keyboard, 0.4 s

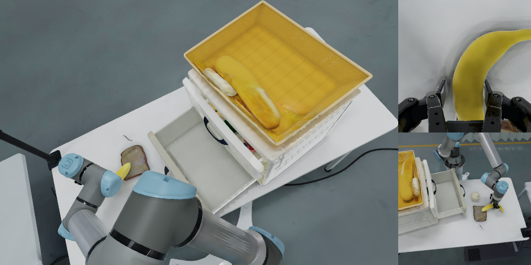R -523 1036 238, 0 100 0, -55 0 83, 53. Camera 1053, -14 91 40, 99 15 0

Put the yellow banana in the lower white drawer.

> r1 x53
